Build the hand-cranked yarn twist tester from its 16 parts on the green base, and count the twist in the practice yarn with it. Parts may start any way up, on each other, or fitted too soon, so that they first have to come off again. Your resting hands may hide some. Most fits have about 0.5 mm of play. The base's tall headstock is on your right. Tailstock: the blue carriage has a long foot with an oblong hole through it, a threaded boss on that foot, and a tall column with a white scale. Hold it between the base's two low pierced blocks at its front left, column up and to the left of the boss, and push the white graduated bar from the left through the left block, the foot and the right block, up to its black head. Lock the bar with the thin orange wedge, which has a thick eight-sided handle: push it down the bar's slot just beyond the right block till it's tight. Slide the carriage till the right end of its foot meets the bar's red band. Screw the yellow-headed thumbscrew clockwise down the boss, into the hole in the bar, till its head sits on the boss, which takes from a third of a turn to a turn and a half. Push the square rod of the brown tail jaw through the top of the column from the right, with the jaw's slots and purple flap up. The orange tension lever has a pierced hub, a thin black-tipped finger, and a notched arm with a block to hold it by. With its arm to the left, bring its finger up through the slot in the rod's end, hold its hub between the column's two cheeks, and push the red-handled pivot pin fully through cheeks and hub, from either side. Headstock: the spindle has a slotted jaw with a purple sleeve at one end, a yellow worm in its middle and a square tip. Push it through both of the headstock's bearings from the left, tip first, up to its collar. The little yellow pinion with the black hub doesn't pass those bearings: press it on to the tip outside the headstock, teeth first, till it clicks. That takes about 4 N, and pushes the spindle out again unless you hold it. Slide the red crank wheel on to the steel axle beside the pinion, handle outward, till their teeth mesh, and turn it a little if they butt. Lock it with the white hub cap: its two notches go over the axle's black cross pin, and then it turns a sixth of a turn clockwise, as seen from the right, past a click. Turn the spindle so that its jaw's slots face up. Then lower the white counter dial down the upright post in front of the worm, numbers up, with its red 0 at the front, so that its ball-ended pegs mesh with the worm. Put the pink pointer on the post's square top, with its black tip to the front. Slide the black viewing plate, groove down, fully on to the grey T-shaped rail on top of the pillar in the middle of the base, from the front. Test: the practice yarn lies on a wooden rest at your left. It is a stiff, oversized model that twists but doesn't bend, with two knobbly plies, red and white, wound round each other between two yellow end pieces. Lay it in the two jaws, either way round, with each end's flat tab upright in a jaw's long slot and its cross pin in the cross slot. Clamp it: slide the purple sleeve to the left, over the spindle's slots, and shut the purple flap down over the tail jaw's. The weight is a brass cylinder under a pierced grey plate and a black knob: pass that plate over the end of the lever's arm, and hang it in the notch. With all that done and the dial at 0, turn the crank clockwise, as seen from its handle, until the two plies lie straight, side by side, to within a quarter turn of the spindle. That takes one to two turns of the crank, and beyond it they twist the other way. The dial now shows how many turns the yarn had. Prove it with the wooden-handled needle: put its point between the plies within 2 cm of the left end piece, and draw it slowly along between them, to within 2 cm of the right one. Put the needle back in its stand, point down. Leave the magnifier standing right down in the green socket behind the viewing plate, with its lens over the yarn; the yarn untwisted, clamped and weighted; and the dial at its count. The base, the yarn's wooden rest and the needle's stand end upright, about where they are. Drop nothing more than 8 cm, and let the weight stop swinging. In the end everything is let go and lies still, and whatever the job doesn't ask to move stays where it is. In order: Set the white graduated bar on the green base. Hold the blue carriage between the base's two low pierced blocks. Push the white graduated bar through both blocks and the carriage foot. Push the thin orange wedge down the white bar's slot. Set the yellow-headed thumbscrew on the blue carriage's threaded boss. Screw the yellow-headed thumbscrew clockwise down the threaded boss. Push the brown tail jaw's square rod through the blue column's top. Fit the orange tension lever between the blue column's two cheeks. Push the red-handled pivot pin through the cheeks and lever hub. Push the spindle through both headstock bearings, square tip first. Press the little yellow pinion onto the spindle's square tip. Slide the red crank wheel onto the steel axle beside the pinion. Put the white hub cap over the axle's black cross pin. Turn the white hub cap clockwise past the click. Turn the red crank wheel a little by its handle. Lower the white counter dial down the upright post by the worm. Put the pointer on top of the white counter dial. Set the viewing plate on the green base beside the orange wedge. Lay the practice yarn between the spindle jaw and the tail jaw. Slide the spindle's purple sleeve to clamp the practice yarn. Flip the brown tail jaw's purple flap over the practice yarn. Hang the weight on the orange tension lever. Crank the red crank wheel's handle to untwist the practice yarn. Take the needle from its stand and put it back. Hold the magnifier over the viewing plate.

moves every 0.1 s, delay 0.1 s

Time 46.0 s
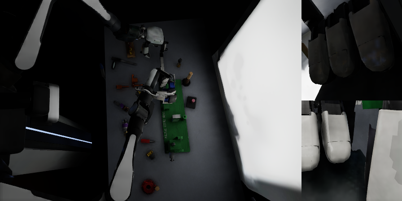C573 R523691329568574503507498400022 L504708383522572434597491523052

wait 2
L500500496
L500500494
L500500492
L500500490
